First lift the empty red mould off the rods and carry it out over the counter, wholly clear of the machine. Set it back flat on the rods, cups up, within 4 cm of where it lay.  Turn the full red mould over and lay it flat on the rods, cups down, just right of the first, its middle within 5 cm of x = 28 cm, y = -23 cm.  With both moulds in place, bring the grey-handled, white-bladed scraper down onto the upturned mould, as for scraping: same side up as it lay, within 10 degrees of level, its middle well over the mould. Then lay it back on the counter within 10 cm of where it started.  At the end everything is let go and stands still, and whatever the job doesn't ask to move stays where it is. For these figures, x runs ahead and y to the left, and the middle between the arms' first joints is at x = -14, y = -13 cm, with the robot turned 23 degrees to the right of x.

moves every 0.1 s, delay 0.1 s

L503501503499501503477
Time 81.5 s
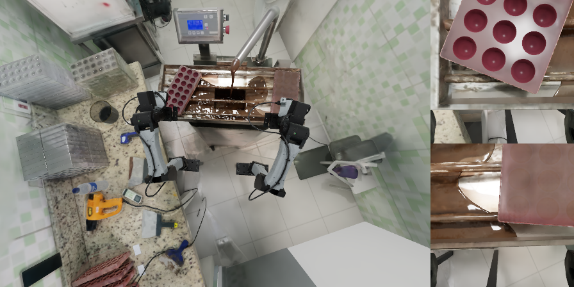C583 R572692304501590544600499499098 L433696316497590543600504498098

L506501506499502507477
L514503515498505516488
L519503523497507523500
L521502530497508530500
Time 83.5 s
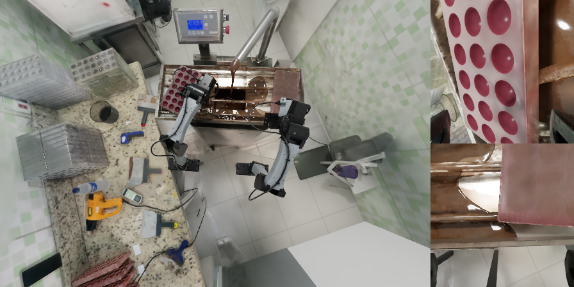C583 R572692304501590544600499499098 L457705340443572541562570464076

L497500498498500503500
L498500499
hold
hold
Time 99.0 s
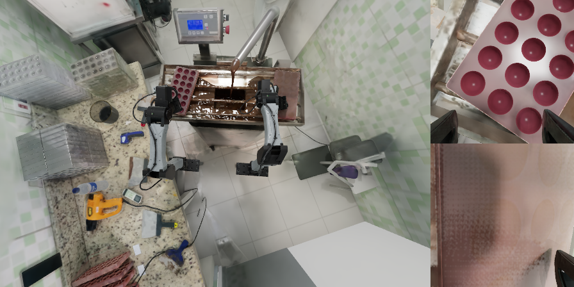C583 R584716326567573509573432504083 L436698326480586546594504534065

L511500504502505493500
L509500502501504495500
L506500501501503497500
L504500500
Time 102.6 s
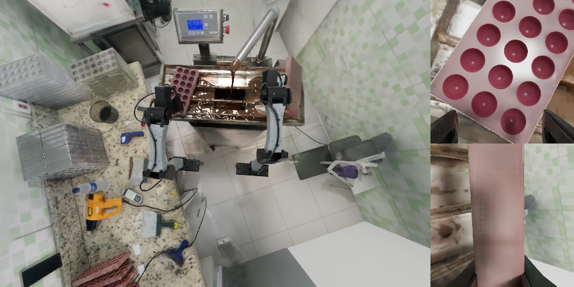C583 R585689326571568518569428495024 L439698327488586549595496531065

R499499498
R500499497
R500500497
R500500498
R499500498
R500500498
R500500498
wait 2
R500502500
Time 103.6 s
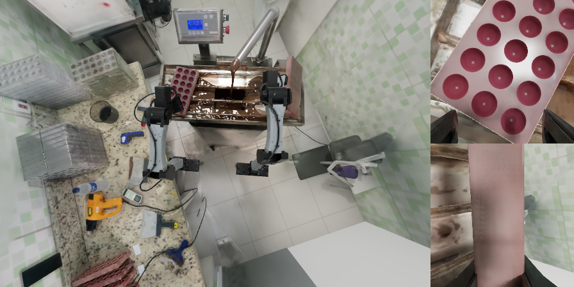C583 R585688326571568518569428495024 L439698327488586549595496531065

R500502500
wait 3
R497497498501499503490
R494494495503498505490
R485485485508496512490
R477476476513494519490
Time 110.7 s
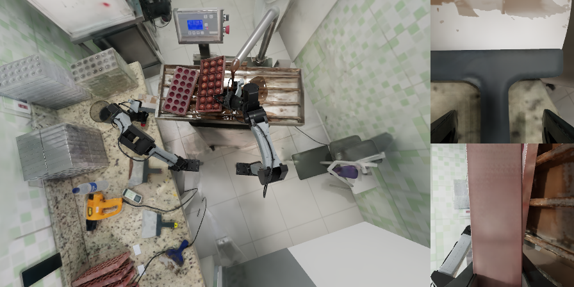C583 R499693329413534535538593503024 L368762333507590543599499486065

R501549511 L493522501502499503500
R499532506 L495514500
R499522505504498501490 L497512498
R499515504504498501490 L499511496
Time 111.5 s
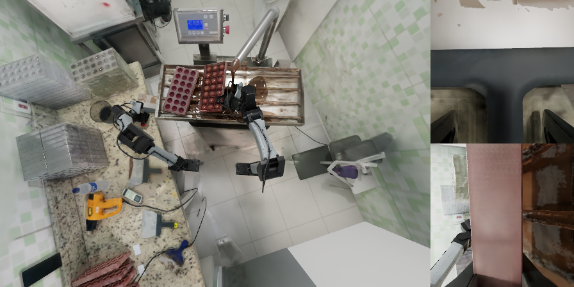C583 R500706333414536536539592500024 L366767334504589546599503486065

R500516500 L501506497
R500514499
R499510499
R499504499
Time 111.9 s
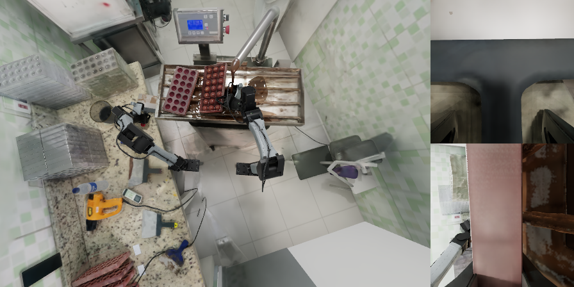C583 R500709333414537536539592500024 L367769334504589545599502487065

R499502499
R499502499
R499502499
hold
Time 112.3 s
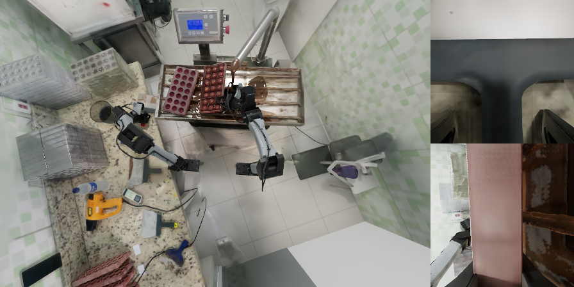C583 R500710333414536535539592501024 L367769334504589545599502487065

hold
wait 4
R499504499499500499540 L500500499500500499460
R499507499499500499540 L500500499500500499460
R500513499497501498531 L500500500500500499460
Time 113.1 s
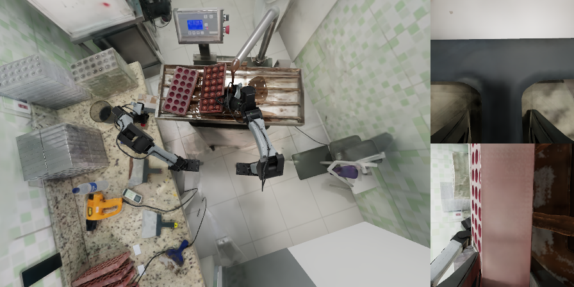C583 R500708334413534535538592504047 L367769333504589545599502487040

R503522498494503496500 L500500500500500500468
R507529497491504492500 L500500500500500500468
R509533495490504489500 L500500500500500500468
R512534494489505484500
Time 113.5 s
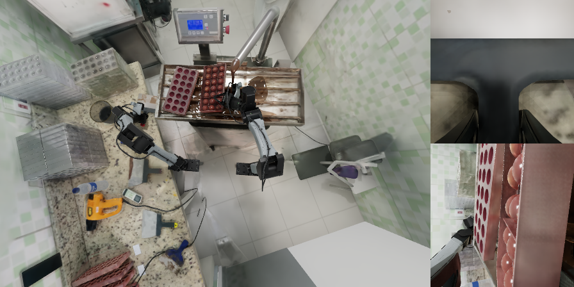C583 R499708334412532535538592510063 L367769333504589545599502487034

R515536493487506480500 L500499500
R516534492486506478500
R516530491487506477500
R518527489487506479500 L500491500
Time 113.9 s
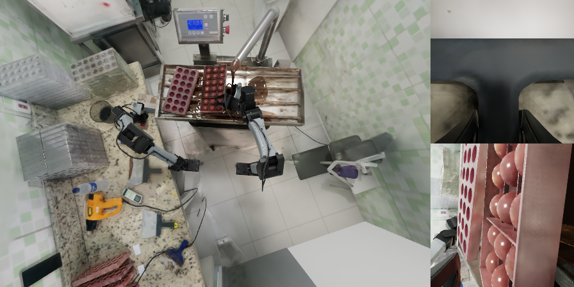C583 R501711334417543536549587510063 L367769333504589545599502487034

R521524486486506482500 L500483500
R523520485486506485500 L499459501502500501490
R524515484486505487500 L499436502502500502490
R522499482487505490500 L498410504504500504490
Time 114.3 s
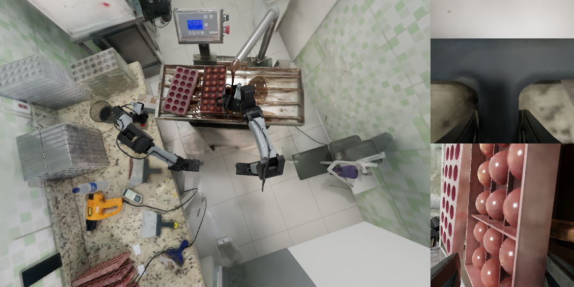C583 R504712332423552535558581509064 L367768333506590543599499487034

R522484481488505491500 L496391507507500507490
R527477473494503488500 L499383506508500507490
R536482463496502483500 L504387503506500506490
R543500457500500477500 L515395500504500503490
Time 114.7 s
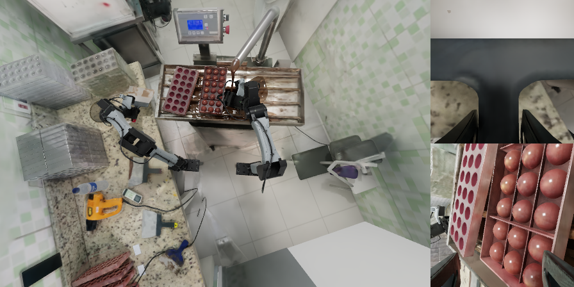C583 R507699332424551539561577517064 L364740335501588547599505487034

R547514457503499473500 L525401498
R546525459504499471500 L546415497501500500490
R546532461504499471500 L565429498
R542537464501500473500 L577458498499500496490
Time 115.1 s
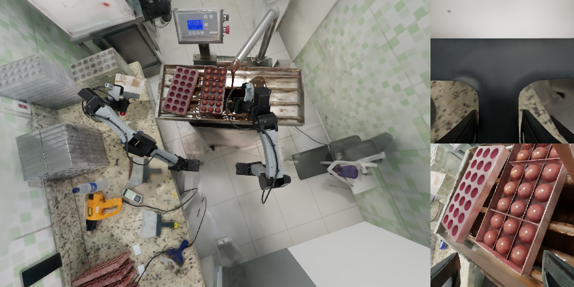C583 R517689324431553549572559537064 L368712337497586550599510488034

R539538467499500474500 L576469498
R533537471496501478500 L562476497502497500490
R530538474494502481500 L547480499503496502490
R525539477490504485500 L528482503505496503490
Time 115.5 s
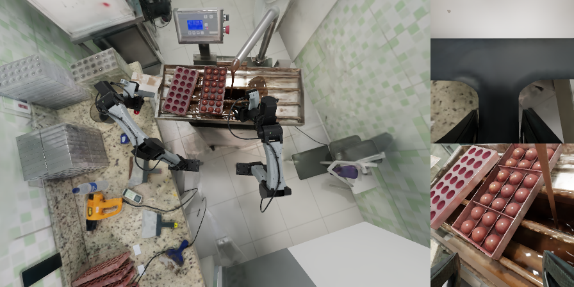C583 R524687318439554557579536550064 L392707336504589545599504484034

R521539479487505488500 L517484505506496503490
R517537483484505491500 L507483505507497504490
R515537484482506493500 L503481505507498505490
R514538485481507494500 L502480505508499505490
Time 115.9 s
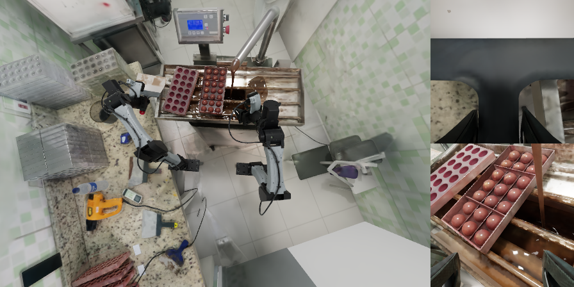C583 R527687317441554560580526554064 L398707335504590543599502487034

R513538484480507495500 L502479504508499505490
R513538484479508495500 L503479504508500505490
R512538484479508495500 L503480504508500505490
R511536484480507496500 L503482504507500504490
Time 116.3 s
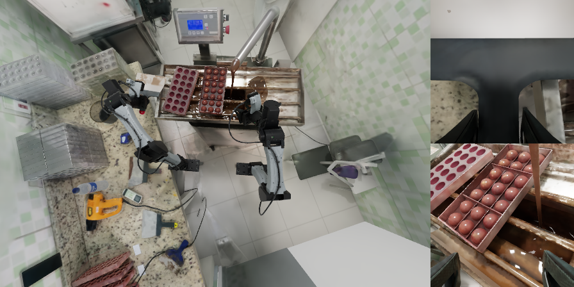C583 R528688317443556560581525553064 L398706336502589545599504487034

R509532485482506497500 L501489503504500502490
R506525486485504498500 L499497502
R503518488488502499500 L498501502
R501513490491501500500 L498501502
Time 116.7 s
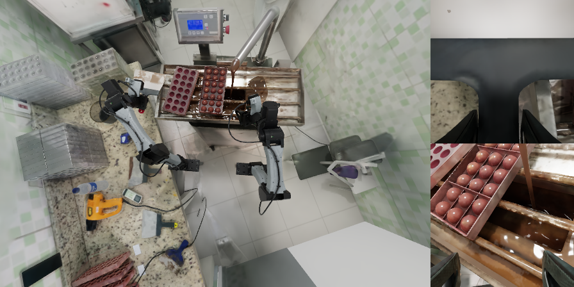C583 R530693315448563557584528546064 L399702336499587549599508488034

R500509492494500500500 L498501502
R500504495497500500500 L499501502
R499502497 L499501502
L499501502
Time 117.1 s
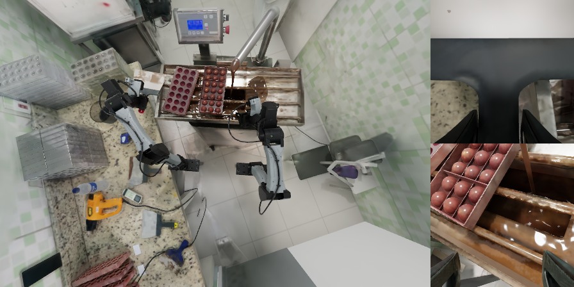C583 R530696313448567553585531544064 L398702336499587549599508488034

L499502501
R499498500
R499498500
R499498500
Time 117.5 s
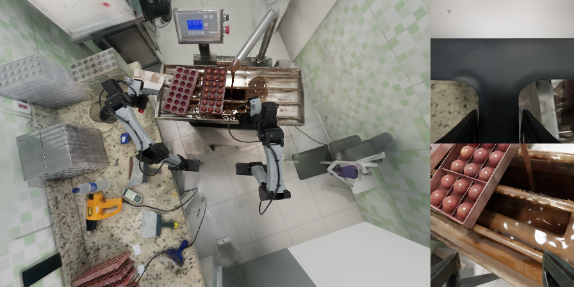C583 R530697313448568553585531543064 L398702336499587549599508488034

R499498500
R500497500
R500497501
R500497501
R499497500 L508500501500500500506
R500497500 L516500501
R500498501 L537500502
R500498501 L554499502
R499498501 L570494501501498500500
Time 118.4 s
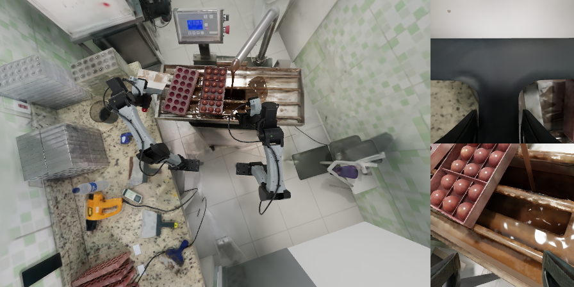C583 R530697313448567553585531543064 L405704338501588547599506486034

L574489502502496500500
L573491503502494500500
L571495504501492500500
L569498504500490500500
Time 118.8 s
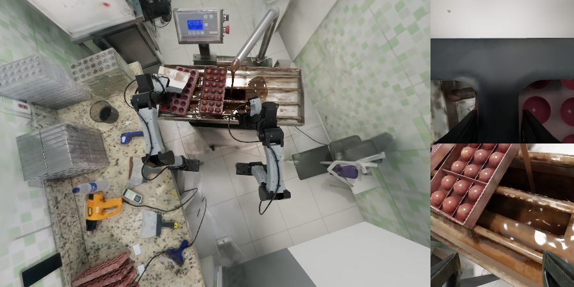C583 R530696313448567553585531543064 L433702339505588547598505480034

L568498504500490500500
L567497506501489500500
L566496510501489500500
L565497511501489500500
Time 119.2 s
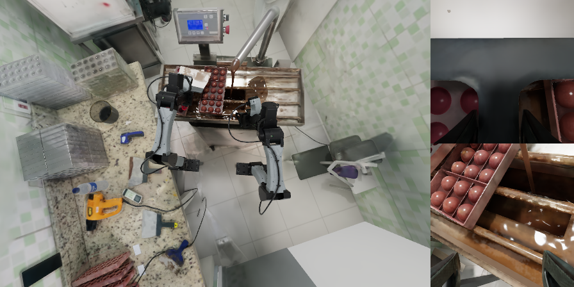C583 R530696313448567553585531543064 L461701340506589546598504480034

L563498509500489501500
L554502507499489501500
L546505505499490502500
L523517503498491503500
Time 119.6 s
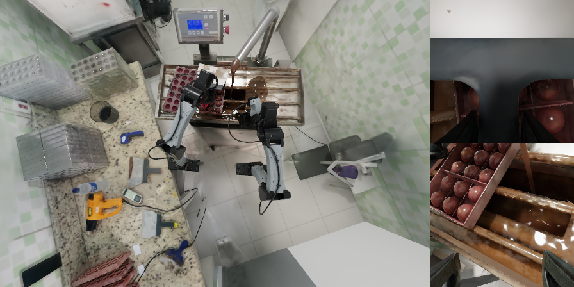C583 R530696313448567553585531543064 L487701342507589545598501482034

L505526501497492504500
L493523501496493505500
L491517503496494505500
L492509505497496504500
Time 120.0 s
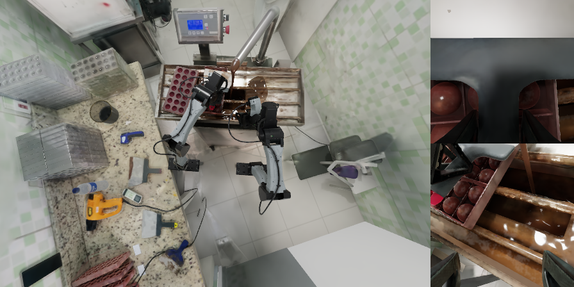C583 R530696313448567553585531543064 L493708341505592540599501485034

L492508504496497504500
L491506502496497504500
L490506500496497504500
L491506498496498504500
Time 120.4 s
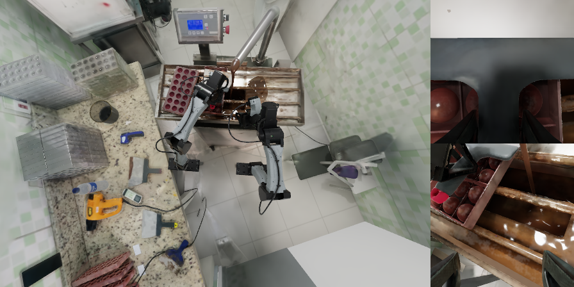C583 R530696313448567553585531543064 L493710343503592538599502487034

L491506498496498504500
L491506498497498504500
L491507498497498504500
L490507497497498503500
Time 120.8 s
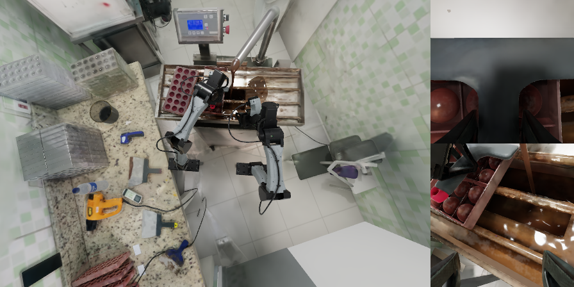C583 R530696313448567553585531543064 L493710343503593538599502487034

L490507497497498503500
L491507497497498503500
L494506497497499503500
L496505497498499503500
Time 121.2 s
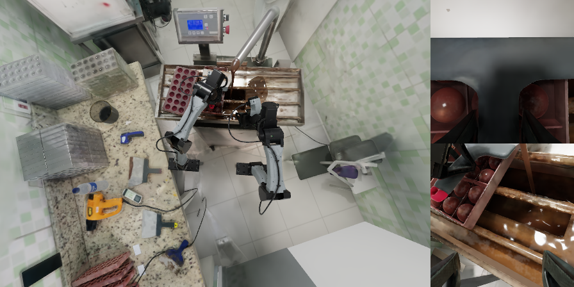C583 R530696313448567553585531543064 L492710343502593537599503488034

L497505497
L497504498
L498503499
hold
